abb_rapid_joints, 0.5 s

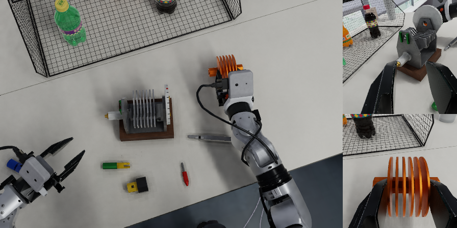R joints -37 -25 14 10 38 25 -21, 440 -171 68, 95 -3 -30, -3 -100 0, 38. L joints -11 78 -23 8 -65 -26 -47, 304 179 137, 59 -80 -13, -81 -56 -18, 31. Camera 87 22 917, 31 -5 -95, -17 -99 0
T_ROB_R: MoveAbsJ [-37.5,-24.8,13.8,10.2,37.9,25.5,-20.8], vmax, fine, tool0;
T_ROB_R: g_MoveTo 38.5;
T_ROB_L: MoveAbsJ [-11.5,77.6,-22.6,8.0,-65.0,-25.8,-46.5], vmax, fine, tool0;
T_ROB_L: g_MoveTo 30.9;

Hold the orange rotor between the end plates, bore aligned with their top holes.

T_ROB_R: MoveAbsJ [-23.8,-36.1,11.6,-6.0,35.5,-0.4,9.3], vmax, fine, tool0;
T_ROB_R: g_MoveTo 0.0;
T_ROB_L: MoveAbsJ [-18.5,72.4,-20.6,0.3,-33.4,-47.5,-48.4], vmax, fine, tool0;
T_ROB_L: g_MoveTo 54.7;
